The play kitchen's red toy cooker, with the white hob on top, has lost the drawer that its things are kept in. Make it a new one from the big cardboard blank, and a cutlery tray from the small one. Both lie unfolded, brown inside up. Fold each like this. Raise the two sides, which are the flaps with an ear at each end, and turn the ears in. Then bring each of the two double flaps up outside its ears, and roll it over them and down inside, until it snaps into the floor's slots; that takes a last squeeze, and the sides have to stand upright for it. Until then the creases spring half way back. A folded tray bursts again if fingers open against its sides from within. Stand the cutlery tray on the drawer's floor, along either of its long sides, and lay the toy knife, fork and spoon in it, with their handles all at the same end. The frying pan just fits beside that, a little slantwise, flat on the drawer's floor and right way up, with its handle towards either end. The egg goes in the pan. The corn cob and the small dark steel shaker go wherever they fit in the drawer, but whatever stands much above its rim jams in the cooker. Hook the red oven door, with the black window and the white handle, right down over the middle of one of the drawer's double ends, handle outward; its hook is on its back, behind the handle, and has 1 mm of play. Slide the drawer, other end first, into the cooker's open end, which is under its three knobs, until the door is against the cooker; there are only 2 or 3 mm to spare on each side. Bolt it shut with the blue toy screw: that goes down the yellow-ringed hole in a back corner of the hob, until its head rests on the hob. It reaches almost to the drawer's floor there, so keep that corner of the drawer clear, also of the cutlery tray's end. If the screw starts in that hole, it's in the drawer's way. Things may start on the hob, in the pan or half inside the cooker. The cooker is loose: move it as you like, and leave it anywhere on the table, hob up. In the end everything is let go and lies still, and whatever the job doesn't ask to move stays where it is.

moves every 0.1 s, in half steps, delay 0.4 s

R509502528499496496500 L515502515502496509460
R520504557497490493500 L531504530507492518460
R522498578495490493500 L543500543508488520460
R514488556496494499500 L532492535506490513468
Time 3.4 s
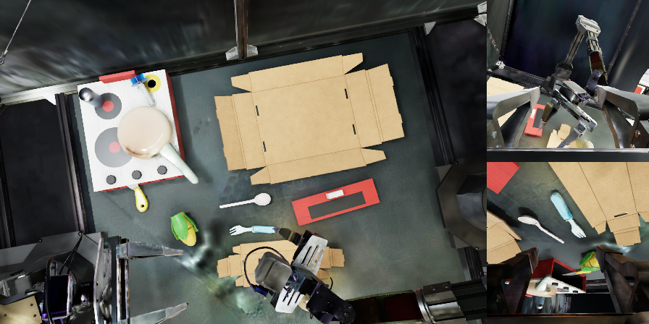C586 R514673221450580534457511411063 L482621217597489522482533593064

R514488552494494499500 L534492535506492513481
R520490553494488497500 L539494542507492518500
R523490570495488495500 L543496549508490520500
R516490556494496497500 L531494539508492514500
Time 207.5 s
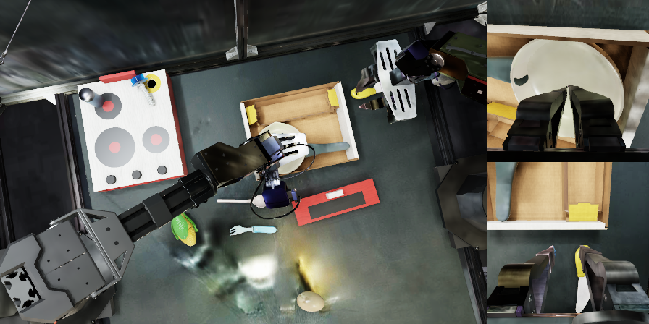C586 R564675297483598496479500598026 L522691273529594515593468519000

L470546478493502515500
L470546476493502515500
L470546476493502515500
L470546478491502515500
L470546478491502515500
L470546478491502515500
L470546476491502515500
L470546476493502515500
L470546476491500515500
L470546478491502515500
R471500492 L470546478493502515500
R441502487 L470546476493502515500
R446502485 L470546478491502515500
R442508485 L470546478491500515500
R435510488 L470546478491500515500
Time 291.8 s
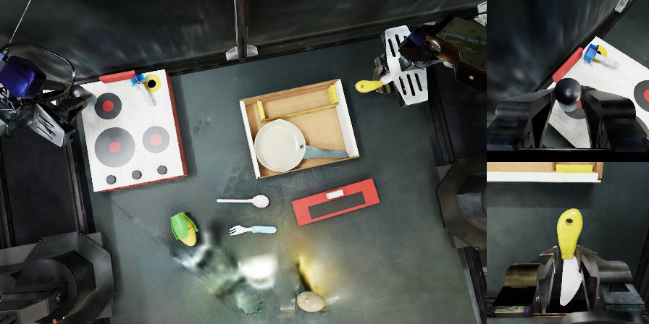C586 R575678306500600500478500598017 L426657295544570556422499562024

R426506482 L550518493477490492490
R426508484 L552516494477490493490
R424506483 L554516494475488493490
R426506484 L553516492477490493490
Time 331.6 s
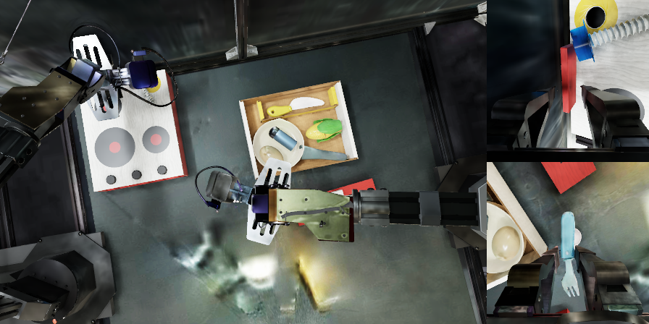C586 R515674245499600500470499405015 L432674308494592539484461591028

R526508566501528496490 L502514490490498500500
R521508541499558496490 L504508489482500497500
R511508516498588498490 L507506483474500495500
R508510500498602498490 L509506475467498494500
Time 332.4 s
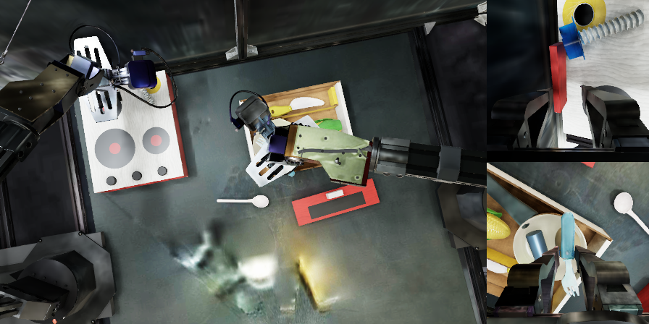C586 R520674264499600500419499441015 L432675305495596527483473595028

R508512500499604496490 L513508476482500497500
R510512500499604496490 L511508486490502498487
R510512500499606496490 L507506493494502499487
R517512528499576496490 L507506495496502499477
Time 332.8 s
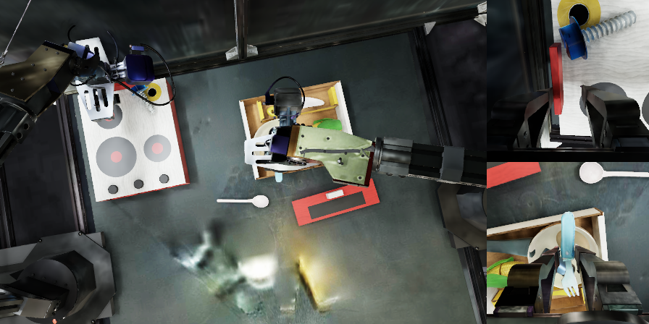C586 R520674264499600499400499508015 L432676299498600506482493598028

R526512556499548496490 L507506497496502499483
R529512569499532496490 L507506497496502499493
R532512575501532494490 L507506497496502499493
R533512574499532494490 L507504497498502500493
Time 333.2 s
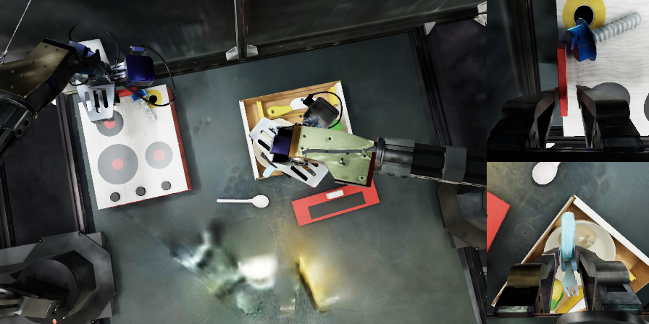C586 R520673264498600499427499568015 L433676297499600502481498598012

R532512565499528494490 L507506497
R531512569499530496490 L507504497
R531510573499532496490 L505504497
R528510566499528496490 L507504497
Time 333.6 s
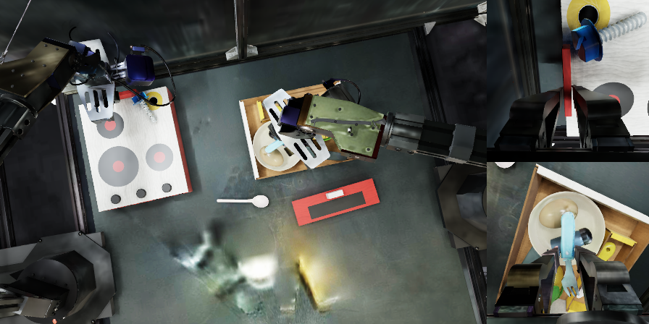C586 R524673276498600500445499584015 L433676297499600501481499598008

R527526562499530496490 L507504497
R525546562499532496490 L507504497
R520548545497524493490 L507504497
R516556521497512493490 L506504499
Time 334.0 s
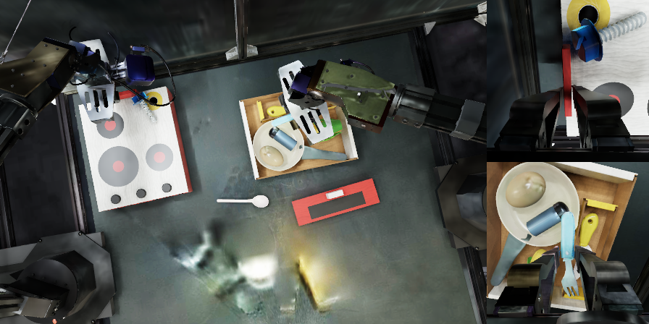C586 R528673288498600500462499593015 L433676297499600501481499598008

R509560504497502493490 L506504499
R507562495497500493490 L507504497
R512560492498498491490 L507506497
R514552492498498491490 L507506497
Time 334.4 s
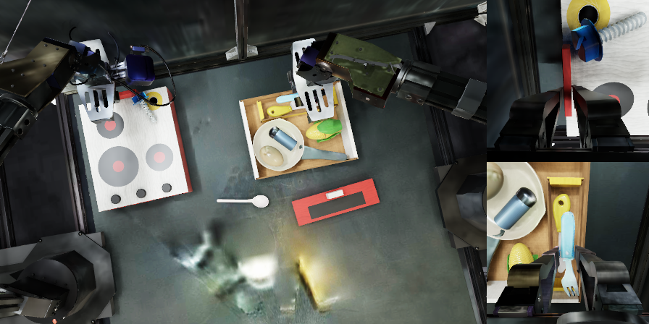C586 R531675299497600501479499598015 L433676297499600501481499598008

R514546492496498491490 L507506497
R514540490496498491514 L507506497
R514534490496498491508 L507506497
R514530492498498491505 L505506497
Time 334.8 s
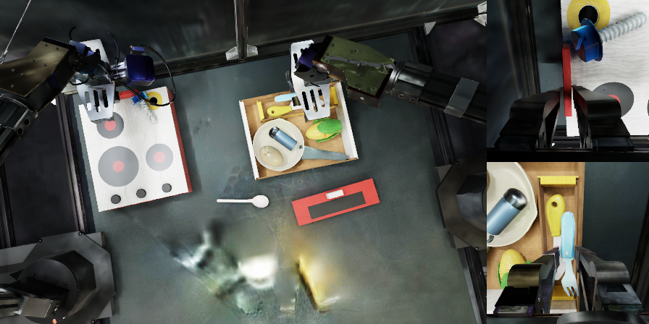C586 R530680300496600501480498598015 L433676297499600501481499598008

R514530492498498491500 L507506497
R514530492496498491500 L505506497
R514530492498498491500 L505506497
R511524494497500493500 L505506497
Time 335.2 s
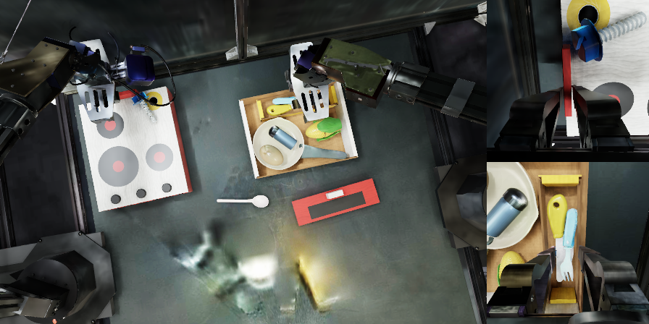C586 R530682299497600501480498598023 L433676297499600501481499598008

R507514495 L507506497
R503494496 L507506497
R500480498 L505506497
R498452498 L507506497
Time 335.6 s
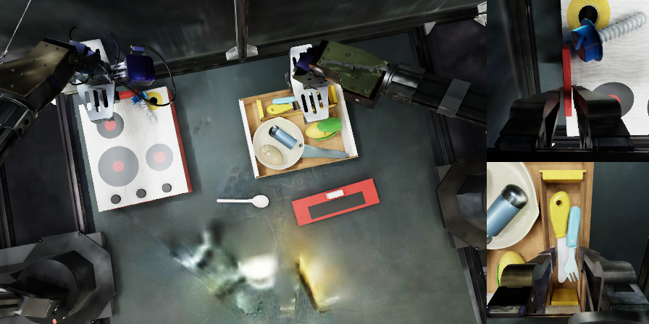C586 R531684299499600500480500598022 L433676297499600501481499598008

R494424501 L505506497
R487412481503500505504 L507506497
R479412459503502507500 L505506497
R478428457503502507500 L507506497
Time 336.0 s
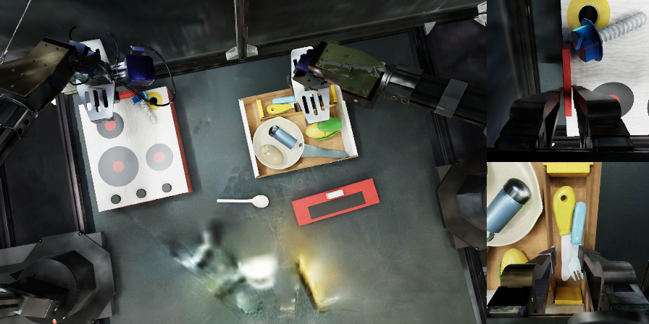C586 R533685298502600499480502598022 L433676297499600501481499598008

R476456444503502507500 L507506497
R476476434503504507500 L507506497
R476488422 L507504497
R483490442502502502500 L507504497
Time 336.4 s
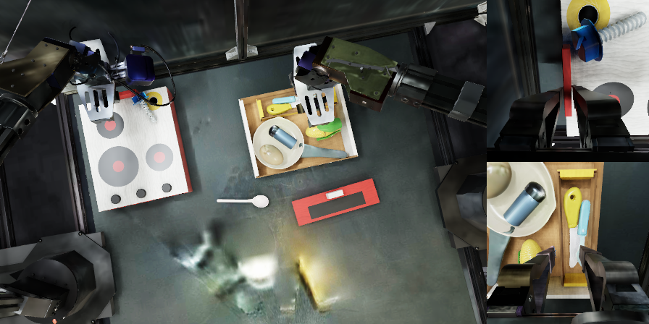C586 R532674294503600499481502598025 L433676297499600501481499598008

R483492442 L505506497
R484496436499504504500 L505506497
R483498430501504504500 L507506497
R483494442 L505506497
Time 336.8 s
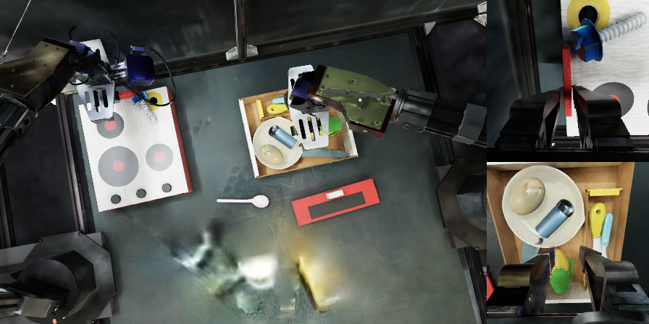C586 R529672283502600499483501598025 L433676297499600501481499598008

R487492451501502504500 L505504497
R488490459 L507506497
R489492461500504502500 L507506497
R490492466 L505506497
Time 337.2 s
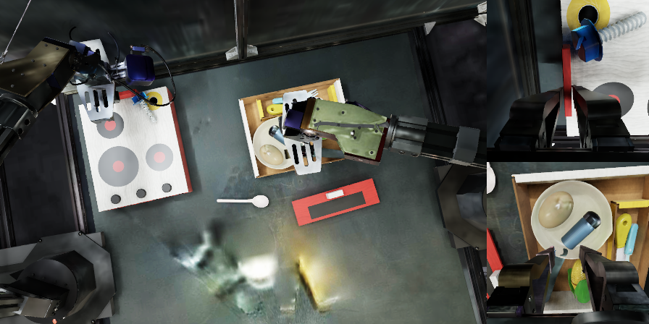C586 R526674272502600499485501599025 L433676297499600501481499598008

R489492471 L505506497
R490494476 L507506497
R492496478 L505506497
R491496482 L507506497
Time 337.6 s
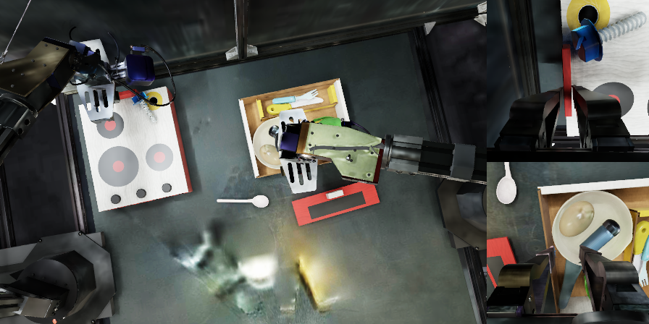C586 R525675265501600500486501599025 L433676297499600501481499598008

R491496482 L507506497
R492498480500502502500 L507504497
R493498484 L505504497
R494498491 L507504497
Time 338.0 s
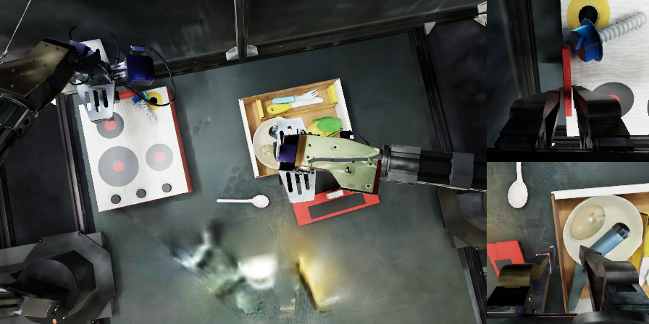C586 R524675261501600500487500599025 L433676297499600501481499598008

R496498497 L505506497
R496498497 L505506497
R496498497 L505504497
R496498497 L505506497
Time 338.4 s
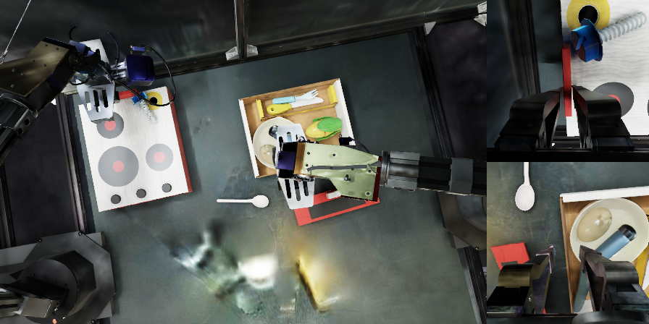C586 R523674259501600500487500599025 L433676297499600501481499598008

L507506497
L505506497
L507506497
L505506497
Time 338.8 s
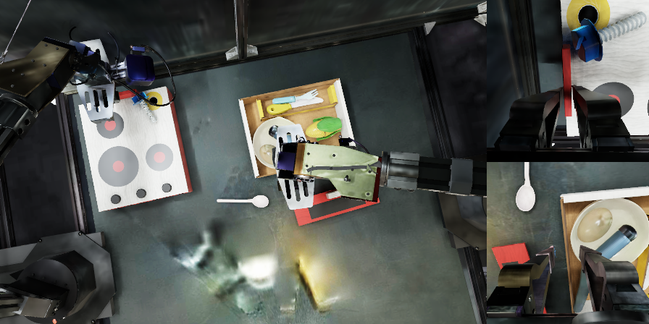C586 R523674258501600500487500599025 L433676297499600501481499598008

L505504497
R477508481 L505506497
R456518463 L505506497
R451522456 L505506497
R448524451 L507506497
R444522453 L505506497
R449522458 L505504497
R455532461 L507506497
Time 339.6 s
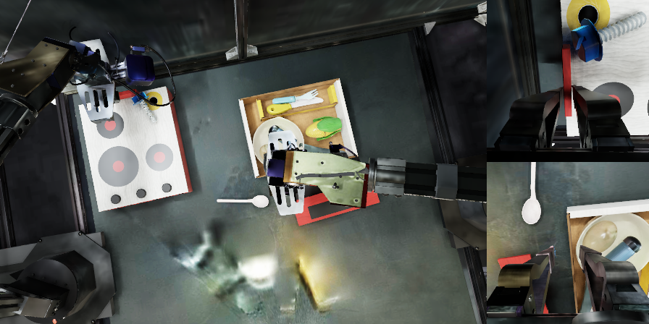C586 R518676255500600500488500599025 L433676297499600501481499598008

R456544465 L505506497
R466542473 L507504497
R481536484 L505506497
R491532496 L505506497
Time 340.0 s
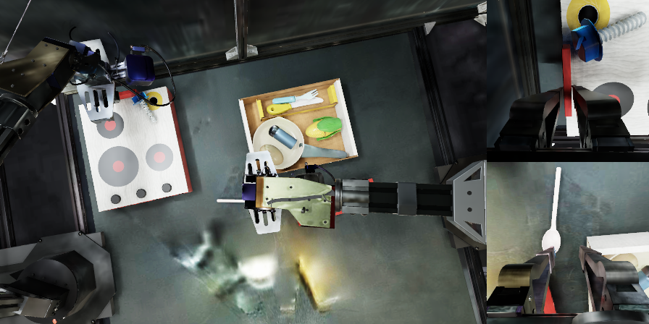C586 R508681246501600500488500599025 L433676297499600501481499598008

R498532502 L505506497
R500532502 L505506497
R504526503 L505506497
R506522503 L507506497
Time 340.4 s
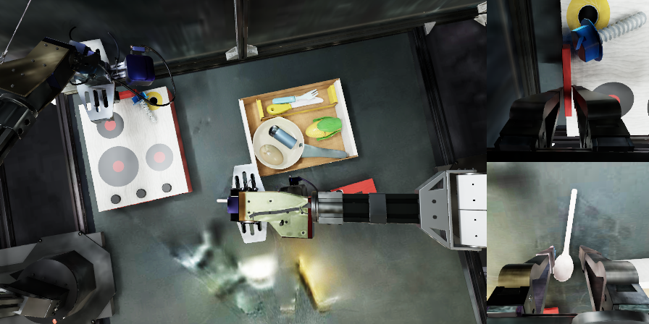C586 R504689242501600500487500599025 L433676297499600501481499598008

R507514503500500498493 L505506497
R507514503500500498493 L505504497
R508514502500500498495 L505504497
R508514500 L505506497
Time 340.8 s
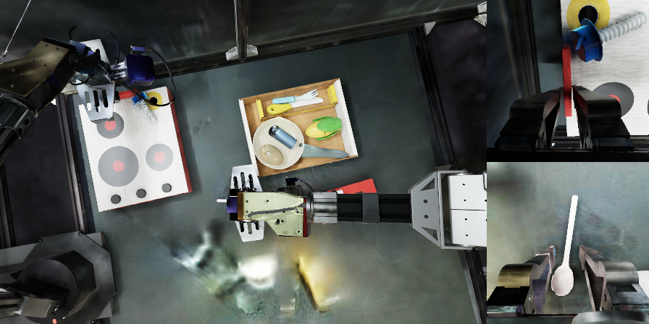C586 R502693242500600500487500599025 L433676297499600501481499598008

R508512500 L505506497
R508512500 L505506497
R508512500498500498481 L505506497
R508512500498500498481 L505506497
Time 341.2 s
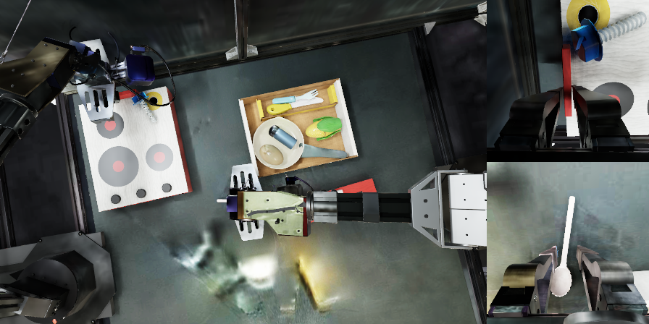C586 R502693242499600500487500599019 L433676297499600501481499598008

R510514500499500496493 L507506497
R512514500 L507506497
R512514500 L505504497
R512514500 L505504497
R512514500 L505506497
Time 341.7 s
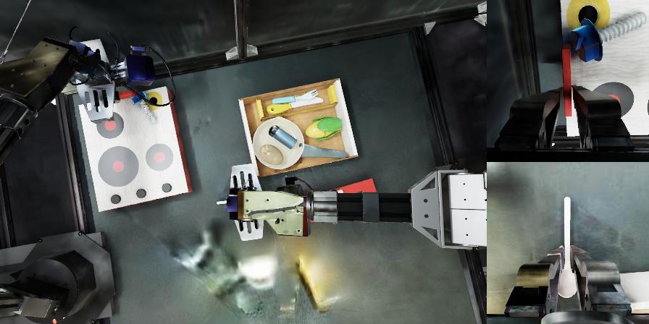C586 R502693242499600500488500599004 L433676297499600501481499598008

R512514500 L505506497
R512514500 L505506497
R512514500 L505506497
R512502500 L505506497
R512490500 L505506497
R512476500 L505506497
R506464501 L505506497
R500466502 L505506497
R498468502 L505506497
R495472503 L505506497
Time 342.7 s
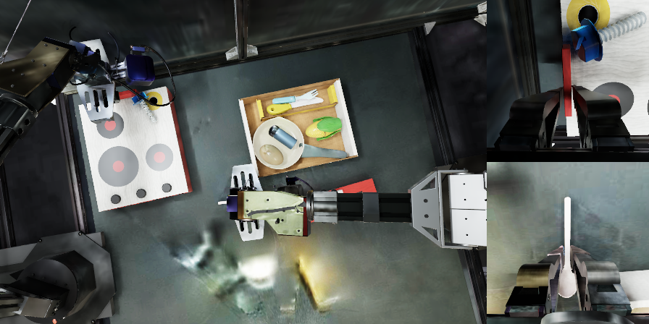C586 R503693242500600500488500599004 L433676297499600501481499598008

R495472503 L507506497
R495474503 L505506497
R495474503 L505504497
R498480502 L507504497
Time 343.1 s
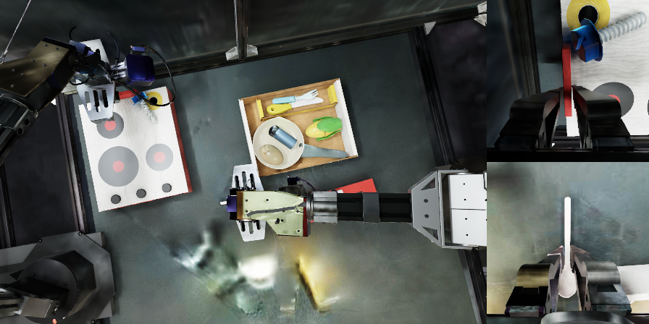C586 R504692242503600500488501599004 L433676297499600501481499598008

R500488502 L505506497
R500494502 L505506497
L505504497
L505506497
L505506497
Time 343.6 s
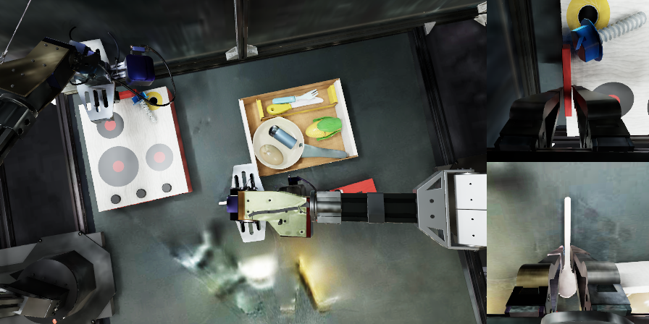C586 R503689242501600500488501599004 L433676297499600501481499598008

R501472504 L503502496
R503442507 L503500496
R502424511 L501496496
R514440533 L501496494
R525462560500498502498 L502496492
R533478574 L502496490
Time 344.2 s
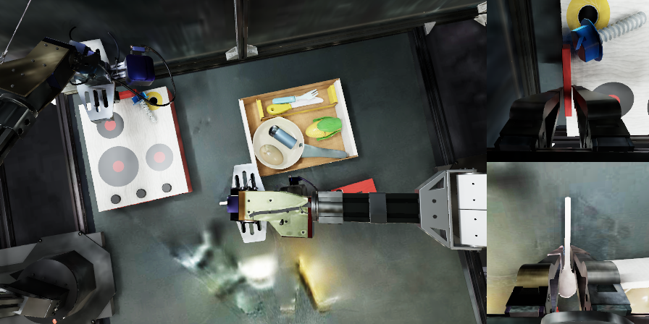C586 R504686242501600499488501599004 L433676297499600501481499598008

R538492579500500498498 L503496486
R539500575500498498498 L503498482
R539504573 L506496481
R541504575500498500498 L507496477
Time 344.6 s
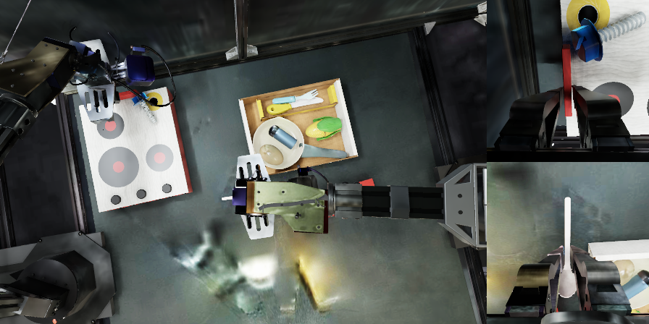C586 R506676247500600499486501599004 L433676297500600501481499598008

R542506577 L505498474
R541506575500498498498 L507496477500498500493
R541506575 L505496474500494500493
R541506575500498498498 L508496471500494500493
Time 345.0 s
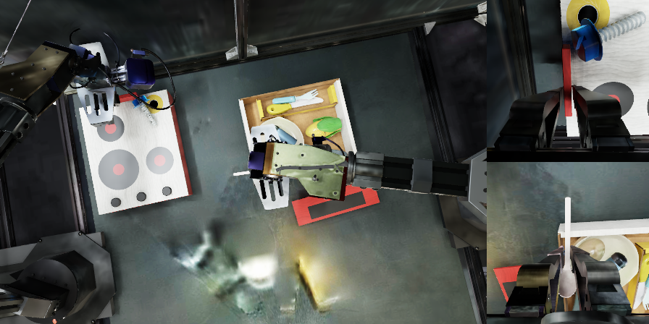C586 R513674260500600499484501599004 L433676295500600501482499598008

R541508575 L506498471500494500493
R542508575500498498498 L508496471500490500493
R542508575 L506496469500488500493
R541506573500498498498 L506496469502488500493
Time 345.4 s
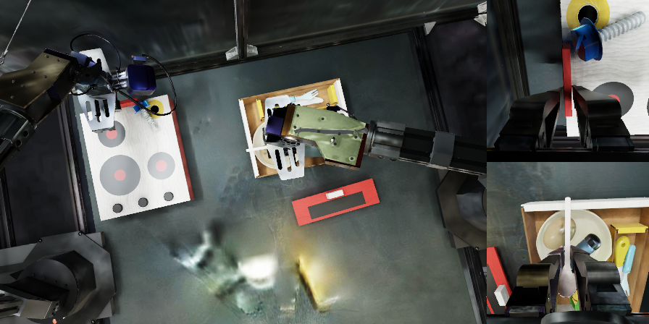C586 R519674273500600499483501598004 L434676292500600500480500598008

R541522573 L506496467502486500493
R540538569500498498498 L507496463502482500493
R533540553 L506496471502486500493
R521546530 L506496467502482500493
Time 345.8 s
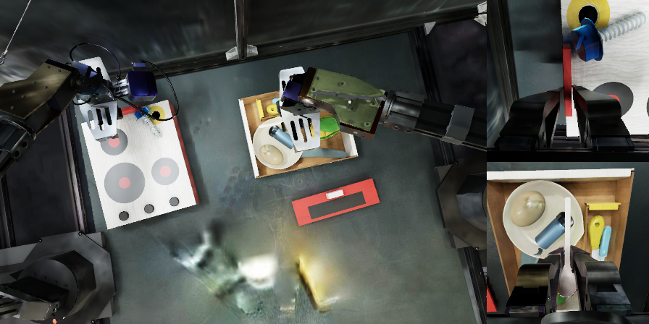C586 R526673286500600499481501598004 L434676288500600500475500597008

R510554510 L507496463502476500493
R506556499 L508496459502472500493
R508556500499498494498 L506496456502470500493
R508550500499498494498 L502496458502468500493
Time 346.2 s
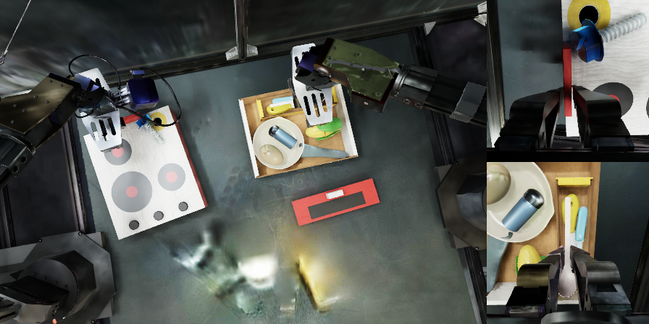C586 R531676296498600500480500598004 L435676283500600500466500594008

R508544500499498494498 L500496459502466500493
R509534498497498495514 L499496463502464500493
R509530498497498495512 L498496467502462500493
R509528498497498495508 L497496471502462500493
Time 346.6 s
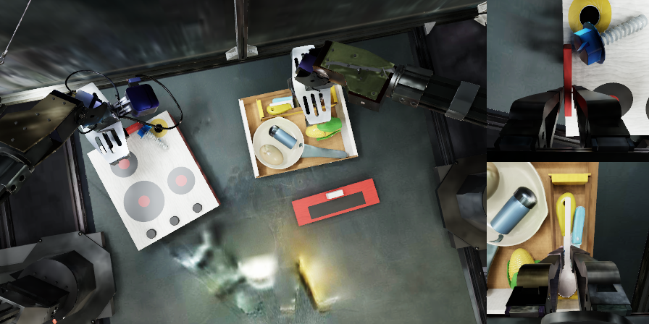C586 R531681297498600500480499598004 L437676276500600500450500586008

R508526500499500494500 L497496473502462500493
R509514498499500494500 L496496479504462501493
R506496499 L497496483504462499493
R504464499 L499498485504462501493
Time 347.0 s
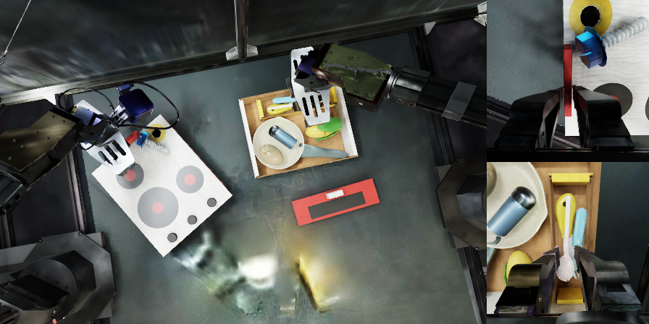C586 R531682297497600500480499598014 L437676269499600499431500573008

R500438502 L498496487504462501493
R499416494496494501540 L503496486502462500493
R503408482492486500540 L504496489504462501493
R512434461486478499527 L506498491504464501493
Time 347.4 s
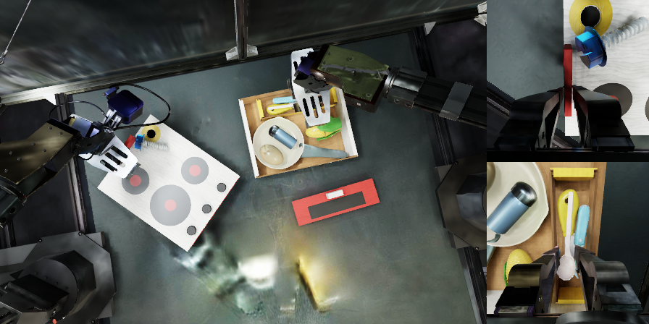C586 R533683297500600499479501598014 L437676265500600499416500554008

R516458448480474500508 L507498493504464501493
R520478437478472500500 L509498496502466500493
R524488429476470499500 L511496496504468501493
R516494450482436507500 L511496496504468501493
